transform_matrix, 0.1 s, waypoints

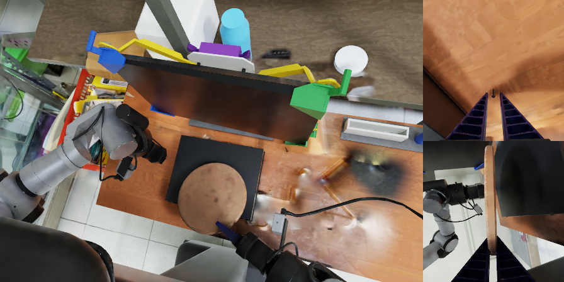R 137 -56 128, 45 85 -26, -18 -20 -96, 11. L 314 191 14, 0 1 -100, 49 87 1, 21. Camera 179 -173 854, 22 23 -95, 18 -96 -20
right matrix: 0.872 -0.181 0.454 0.137 -0.485 -0.198 0.852 -0.056 -0.064 -0.963 -0.260 0.128; gripper: 0.011
left matrix: -0.871 0.490 0.002 0.314 0.490 0.871 0.006 0.191 0.001 0.006 -1.000 0.014; gripper: 0.021

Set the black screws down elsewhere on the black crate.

right matrix: 0.900 -0.258 0.351 0.132 -0.412 -0.242 0.878 -0.082 -0.141 -0.935 -0.324 0.160; gripper: 0.000
left matrix: -0.872 0.489 0.002 0.314 0.489 0.872 0.006 0.191 0.001 0.006 -1.000 0.013; gripper: 0.020
